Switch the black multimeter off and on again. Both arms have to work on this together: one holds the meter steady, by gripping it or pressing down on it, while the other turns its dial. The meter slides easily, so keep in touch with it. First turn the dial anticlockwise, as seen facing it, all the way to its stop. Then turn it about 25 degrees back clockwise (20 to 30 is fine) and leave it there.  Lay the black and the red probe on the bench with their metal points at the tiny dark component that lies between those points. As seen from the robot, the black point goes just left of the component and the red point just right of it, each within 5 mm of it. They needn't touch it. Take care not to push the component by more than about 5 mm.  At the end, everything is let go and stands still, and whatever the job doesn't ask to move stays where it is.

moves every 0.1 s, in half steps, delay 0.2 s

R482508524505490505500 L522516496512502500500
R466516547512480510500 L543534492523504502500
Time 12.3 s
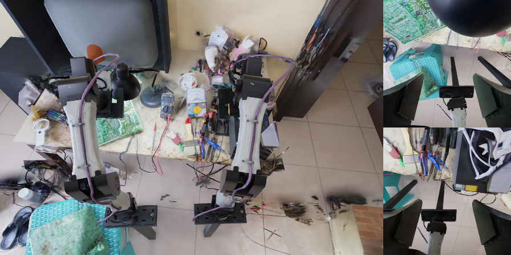C558 R538666365500590543600498504087 L425664365497588547600502502087

R457522561515474513500 L557536489531506502500
R446526571517468515500 L561518499545506502500
R442522578519466515500 L557514512553502502500
R445518574519468515500 L554518516547500499500
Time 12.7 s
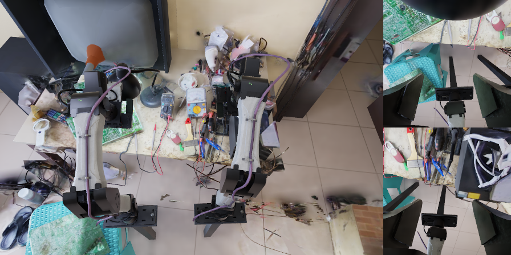C558 R533669373491587548599503513087 L435674360501584554600502495087

R443518576521466516500 L556520526547500499500
R442516578523464516500 L556518536548500497500
R444514572523466514500 L547516536546498497500
R441514574523466516500 L547510546544496496500
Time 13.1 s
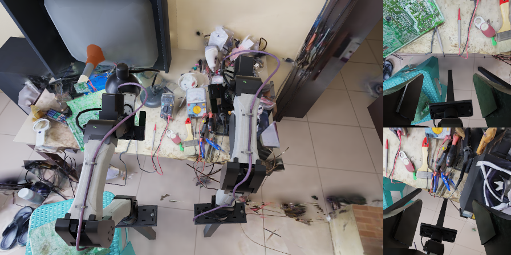C558 R527672383479582553596507527087 L446684360504575566599504489087

R439514575525464516500 L548506558544494496500
R442514570523466516500 L546506559540494495500
R442514568523466514500 L542510561535494493500
R443512566523466514500 L541510568533494494500
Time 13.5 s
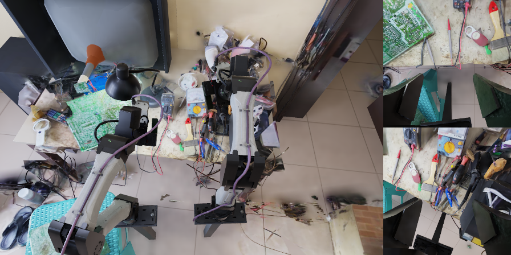C558 R521675391468576557592510538087 L453691363506567574599506486087

R441510566523466516500 L546518573531496494500
R452508550519472513500 L535510558526496495500
R449510552519472513500 L537506558529498494500
R444510557521468514500 L544502563533498494500
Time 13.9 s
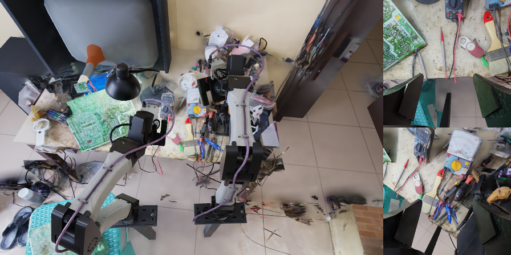C558 R515677400457569559586512550087 L460699370507562578599507486087

R440512560523466514500 L550510562533500494500
R436510569525464516500 L535496546527498493500
R436502571529464515500 L518468533525498491500
R437494567529464515500 L509450525523496492500
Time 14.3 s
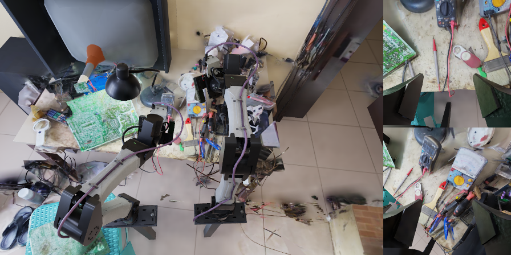C558 R510680408447561558579512560087 L466705376508556582598509484087

R444488559527468513500 L506458519517498493500
R451478552527470513500 L503464514515498493500
R456472545527474511500 L502466512513498495500
R458476538524476510500 L504468511513498495500
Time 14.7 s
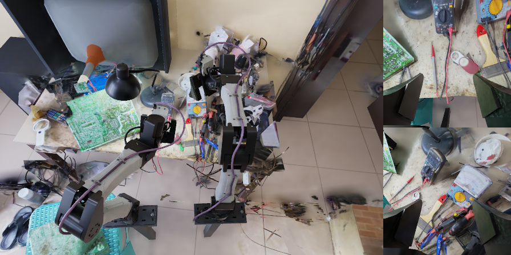C558 R504683416436554555571512570087 L467703378509552585599508485087

R461478532520480508500 L502468512513498495500
R464482527518482507500 L502468512513498495500
R468482524516482507500 L502470510511498496500
R470482524516484507500 L502470510511498496500
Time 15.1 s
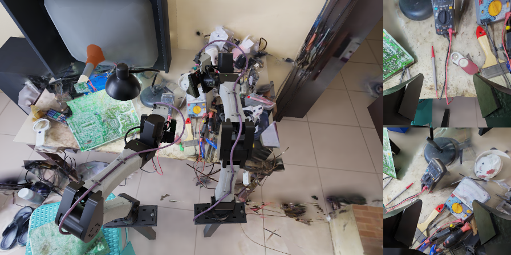C558 R501683420431549554566510575087 L467703378509552585599508485087

R479482516513488506500 L502470510511498496500
R485484507509492502500 L502470510511498496500
R484484503507492503500 L502470510511498496500
R486484503507492503500 L502470510511498496500
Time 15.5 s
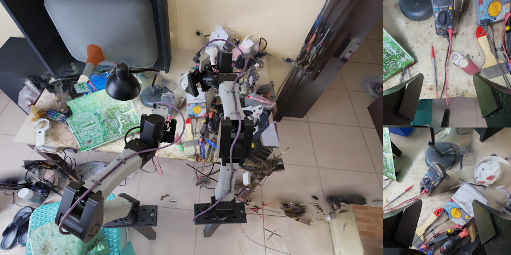C558 R500683422429546554564509576087 L467703378509551585599508485087

R486484503507492503500 L501472508511498496500
R486484503507492503500 L501476506509498496500
R484484503507492503500 L501482504506498497500
R484484503507492503500 L503490504
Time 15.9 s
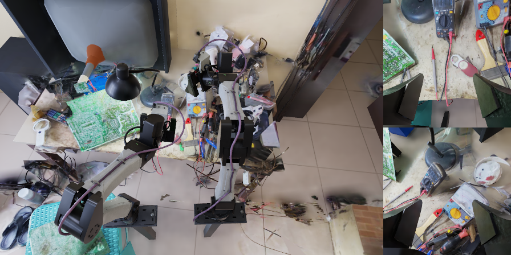C558 R500683422429546554564509576087 L467700379509548587599507486087

R486484503506494501500 L502492502
R489486504506494501500 L502492502
R489486504506494501500 L502492502
R489486504506494501500 L502492502
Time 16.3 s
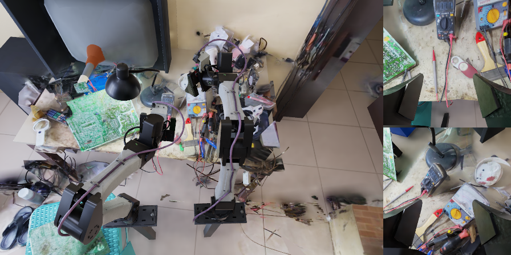C558 R499683422429546553563508577087 L467700379509548587599507486087

R489486504506494501500 L502492502
R489488504506494501500 L502492502
R488490502504494501500 L502492502
R490496502 L502492502
R490496502 L502492502
R492496501 L502494502
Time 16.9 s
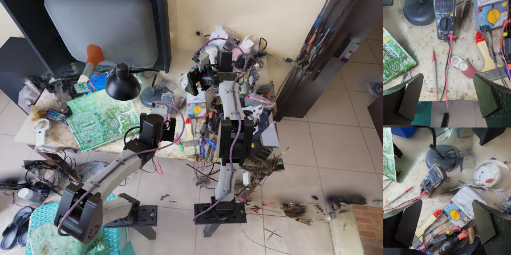C558 R499681422428545553562507578087 L467700379509548587599507486087

R492496501
R492496501
R492496501
R492498501
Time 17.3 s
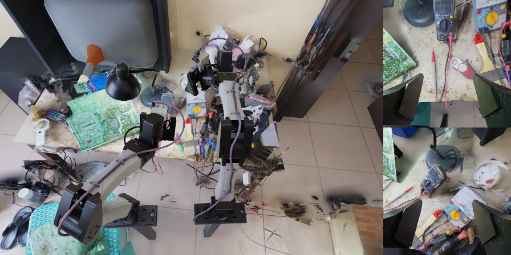C558 R499681422428545553562507578087 L467699379509547588599506487087

R492500501
R494504501
R496504501
hold
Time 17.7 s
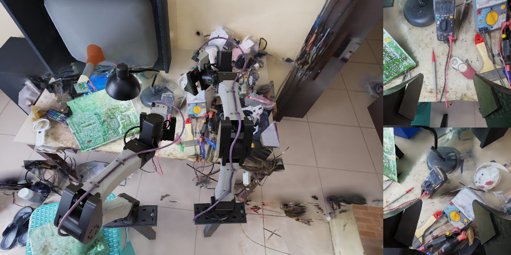C558 R498681422427544553561506579087 L467699379509547588599506487087

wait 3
R485512507500496502486 L501508528502506500488
R472524511498492502486 L505516558504512499488
R468528512500492502491 L509520570504514497492
R464528515501490504486 L511528579504518499488
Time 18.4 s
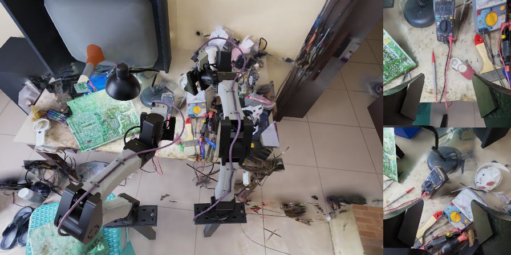C558 R496682423426544551560507580074 L467699382509546588599505487076

R464524515503490504486 L516524583508522499488
R470522516503492504492 L514518577508520499492
R466524517503492504485 L513520579510520500487
R465522517505490503486 L514520583510522500487
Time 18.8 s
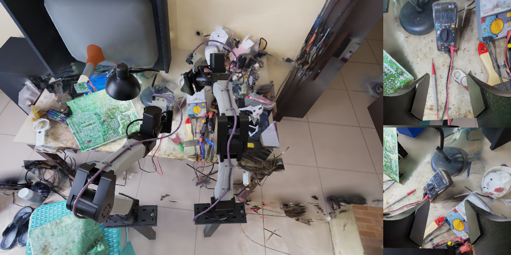C558 R490688424423544546555509583060 L466705393513547587599504484065

R466518517505492503491 L513520577508520500492
R461522520505490503486 L510530575504516501494
R457528520503488506486 L512536573502512500494
R453534523503486506478 L506552564492500501500
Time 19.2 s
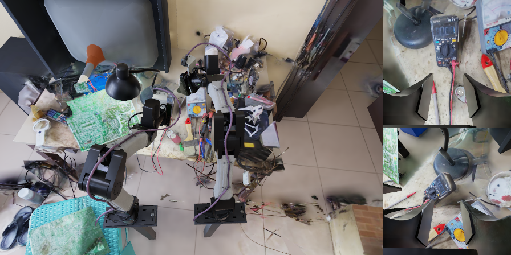C558 R485693426420543542551510586040 L467708405517545588598503479050

R455536519503486506485 L501564547485492505500
R468524514503490504491 L497556525485492505500
R476518513503492504500 L494536509490494502500
R480514514502494502500 L495526497494496501500
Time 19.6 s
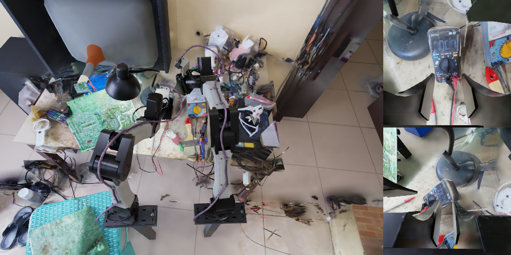C558 R477700429416542536544512589018 L469713415516546587598503481047

R484516513 L497520494
R485522509500496502500 L497520494
R489522506498496500500 L499522494
R491520508 L499522494
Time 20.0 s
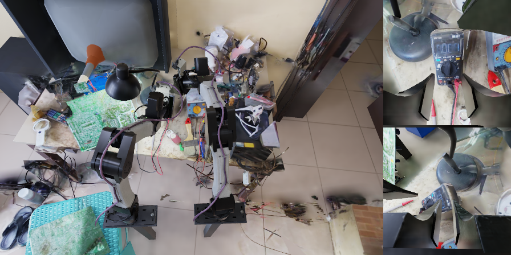C558 R474702430415541534542512590018 L468713416514546588598503482047

R491518508498496500500 L499522494
R490518502 L499522494
R492512501 L499522494
R495506497498498500500 L499520494
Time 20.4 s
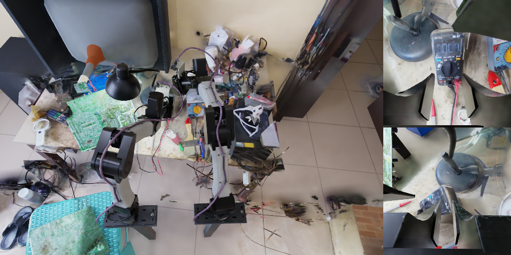C558 R473704432415541533540512591018 L468713416514546588598503482047

L499520494
L501520494
L499520494
L499520494
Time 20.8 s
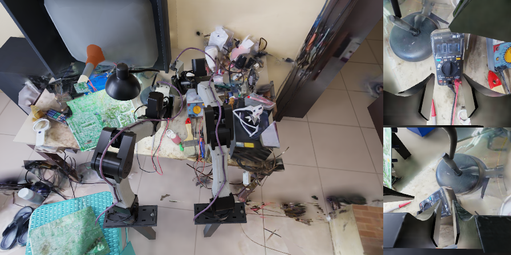C558 R472704432414540532539511591018 L468713416514546588598503482047

R502502498 L499520494
L499520494
L499520494
R502504498 L499518494
L499516494
R502504498 L499512496
L499510496
L499510496
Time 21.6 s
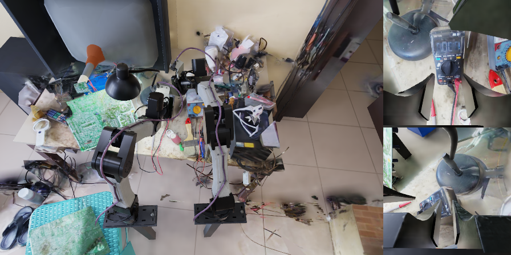C558 R472704432414540532539511591018 L468714415514547587598503482047

R502504498 L499508496
R502504498 L499508496
L499508496
L499508496
L499508496
L499508496
L499506496
L499506496
L500504498
L502504498
L500504498
L500504498
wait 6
R498512500496498501500 L502506502
R496522499494498499500 L503510504498498500500
R496528499492498500500 L503512507496498501500
R496526501494498499500 L506508511496496501500
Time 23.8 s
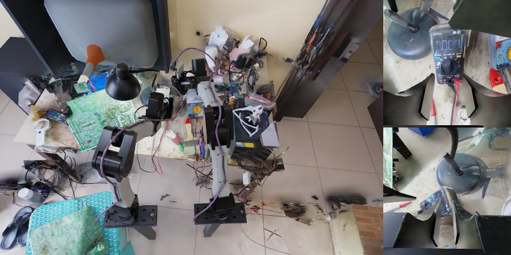C558 R472705431414541531539513591018 L468716415514549586598504482047

R494516503 L507500515
R494520503496498499500 L508492521500496500500
R496520503 L506482519
R496526503 L506482521502494502500
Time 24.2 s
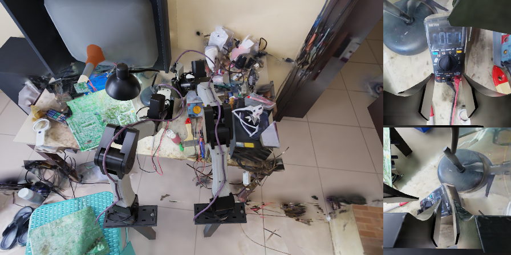C558 R472708431414541529538515591018 L469720415513553584598503483047

R498530500491500498500 L506486519502494502500
R498530498491500498500 L506486519
R496528501494502499500 L499486514
R498526502 L496482513504496501500
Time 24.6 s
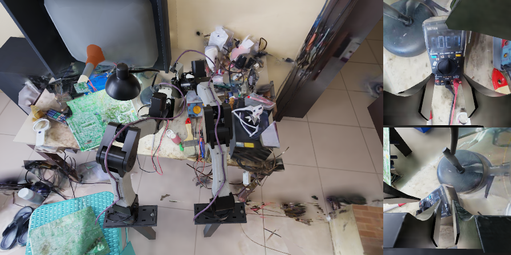C558 R472708432413541529537514592018 L469721416512554583599503484047

R498524502 L497480515504496499500
R498524502 L497480515504496499500
R498524502 L497480515506496499500
R498524502 L497478515506496501500
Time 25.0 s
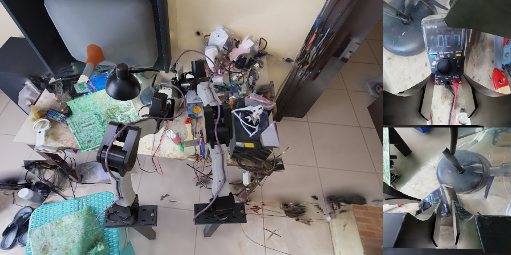C558 R472708432413541529537514592018 L469721416512555583599503484047

R498524502 L497478515506496501500
R498522500 L497480515506496501500
R498520498495502497500 L497480515506496501500
R498520498493502497500 L499478514506496501500
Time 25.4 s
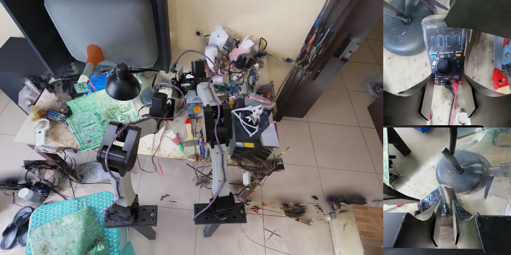C558 R472709432413541529537514592018 L469721416511555583599503484047

R498520498493502497500 L499480514506496501500
R498520498493502497500 L499478514506496499500
R498520498493502497500 L499478514506496499500
R498520498493502497500 L499480514506498499500
R500520498493502497500 L499480514506498501500
R499516496493502497500 L499480514506498501500
R499514496 L499478514506498501500
R499512496 L499478514506498501500
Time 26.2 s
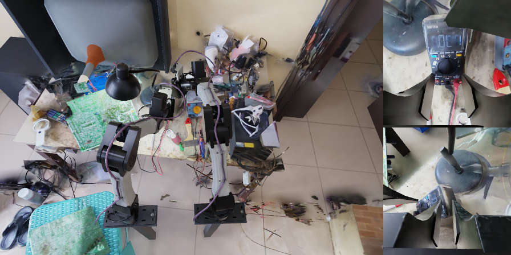C558 R472709433413541529537514592018 L469721416511554583599503485047

R499512496 L499480514506498501500
R499512496 L499480514506498501500
R499512496 L499480514506498501500
R499512496 L499480514506498501500
R499512496 L499480514506498501500
R499512496 L499480514
R499510496 L498484511
R499510496 L499492506
R499510494 L498496502
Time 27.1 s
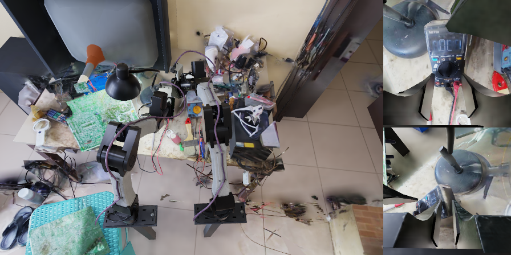C558 R472710433413541529537514592018 L469719418511553584599503485047

R499510494 L498496502
R499510494 L498496502
R499510494 L498496502
R499510494 L499496504
R499510494 L498496502
R499510494 L500496502
R499510494 L500496502
R499508494 L500496502
R499508494 L500496502
R499508494 L500500508500498500500
R499508494 L500504512
R499508494 L501508514498496500500
R499508494 L500514512
R499508494 L499512506
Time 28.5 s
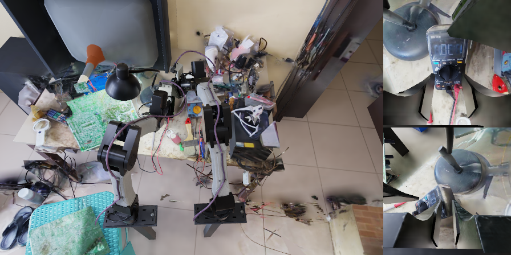C558 R472710433414541530538514592018 L469719419509552585599504486047

R499508494 L498508502
R499508494 L500504500
R499508494
R499508494
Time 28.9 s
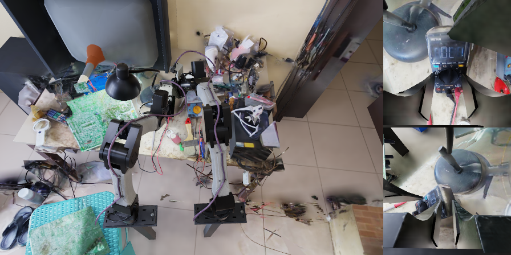C558 R472710433414541530538514591018 L469720421508553585599504487047

R499508494 L500506498
R499508494 L500506498
R499508494 L500506498
R499506494 L500504498
R499508494 L500504498
R499508494 L500504498
R499508494 L500504498
R499508494 L500504498
R499506496498500500500 L500504498498498500495
R500504500 L500504498498500500495
L500504498498500500494
L502504498498500500494
R500504500 L502504498498500500494
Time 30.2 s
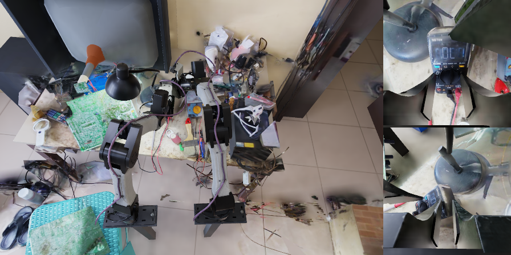C558 R472710433414541530538514591018 L469720421508553585599505488042

L502504498498500500494
L500504498498500500494
L500504498498500500494
L498504498498500500494
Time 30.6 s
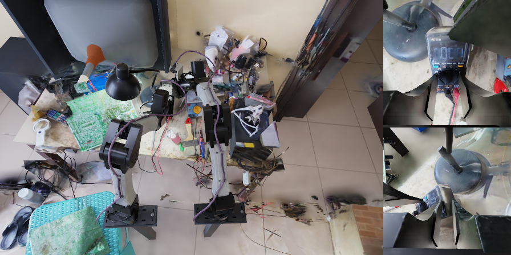C558 R472710433414541530538515591018 L469720420508553584599504488035

L498504498498500500495
L498504498498500500495
L500504498500502500507
hold
L502504498
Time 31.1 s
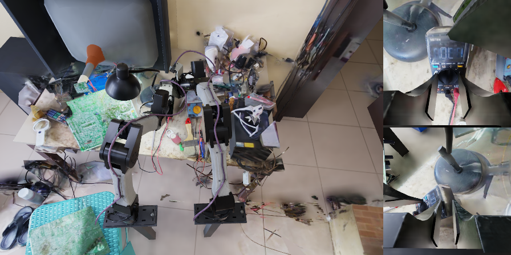C558 R472710433414541530538515591018 L469720420508553584599504488035

L502504498
L502504498499492492500
L500504498499480482500
L498504498497470472500
L496504499496466468500
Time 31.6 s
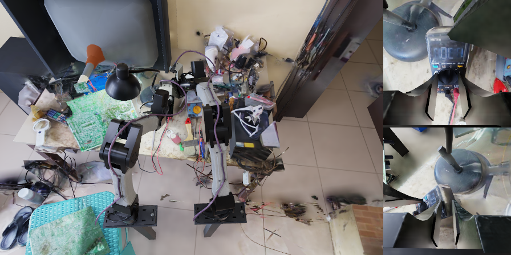C558 R472710433414541530538515591018 L469720420507553584600502491035

L496504499496462466500
L496504499495462464500
L498504498497462464500
L498504498497462464500
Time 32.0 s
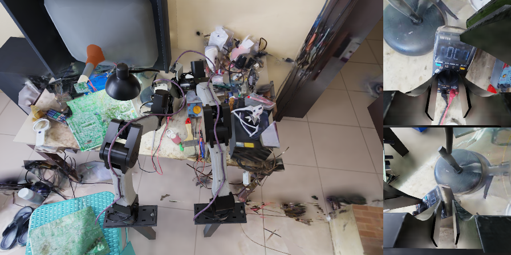C558 R472710433414541530538515591018 L468721420500554584598485510035

L498504498497460464500
L500504498495460464500
L500504498495460464500
L500504498495460464500
